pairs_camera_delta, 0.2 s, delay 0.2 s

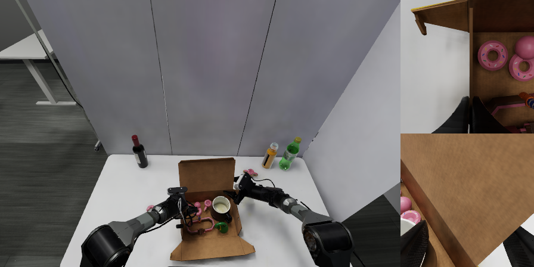R 138 244 896, -72 0 70, 52 -66 54, 67. L -86 353 851, -3 50 87, 100 -5 7, 3. Camera 945, 1 -71 -71

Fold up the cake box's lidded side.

R: position x=-5 y=+14 z=-13 rotation rx=+0.9 ry=-0.8 rz=-1.0 grip=-1 | L: position x=-1 y=+0 z=+0 rotation rx=-0.1 ry=-0.5 rz=-0.8 grip=-3
